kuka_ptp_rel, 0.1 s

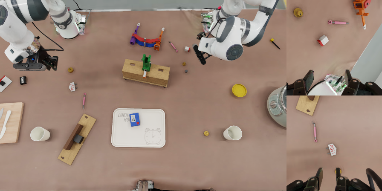R joints 35 -22 -24 -141 -10 122 18, 429 -456 263, 0 0 -100, 1 -100 0, 26. L joints -45 -6 21 -148 -21 105 42, 204 337 153, -66 -12 -74, -57 -56 60, 60. Camera 852 20 1050, -33 -2 -94, -1 100 -2

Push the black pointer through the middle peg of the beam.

R: GRIP(26.2)
L: PTP_REL {A1 1.46, A2 -0.44, A3 1.08, A4 -0.73, A5 1.21, A6 0.33, A7 -1.01}
L: GRIP(60.4)
